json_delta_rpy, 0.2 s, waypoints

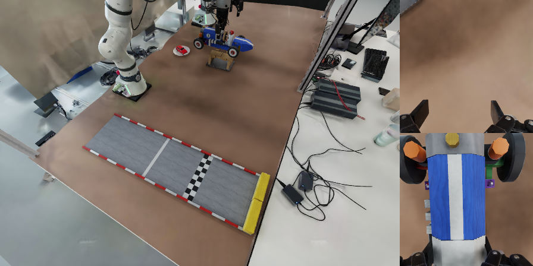R 360 8 222, -1 -1 -100, -4 100 -1, 65. L 323 335 222, 0 0 -100, -87 49 0, 87. Camera 846 -1128 869, -28 48 -83, 87 49 -2

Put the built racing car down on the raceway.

{"right": {"position": {"x": 2.4, "y": -24.2, "z": 11.0}, "rotation": {"roll": -0.2, "pitch": -0.6, "yaw": -11.9}, "grip": 0.29}, "left": {"position": {"x": 0.1, "y": -0.1, "z": 0.2}, "grip": 1.00}}
